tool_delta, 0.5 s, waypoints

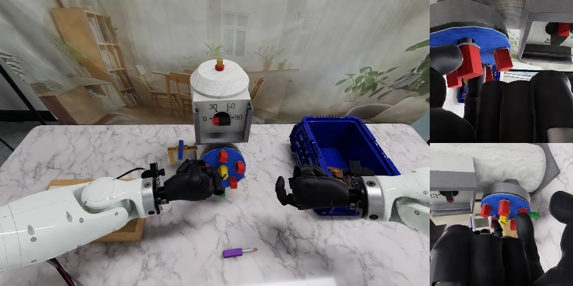R 185 447 289, -14 72 68, 98 19 0, 29, tips -17 -138 197, -6 -169 191, -30 -138 95, -13 -136 83, 2 -128 80. L -21 467 329, 26 55 79, 91 -41 -1, 17, tips -28 155 183, -19 168 178, -29 139 86, -18 136 76, 1 130 70. Camera 624, 0 73 68, 100 0 0

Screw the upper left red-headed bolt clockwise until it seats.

R500500500500500500504t501499500l500500500 L507503500526487572483i500500500l500500500
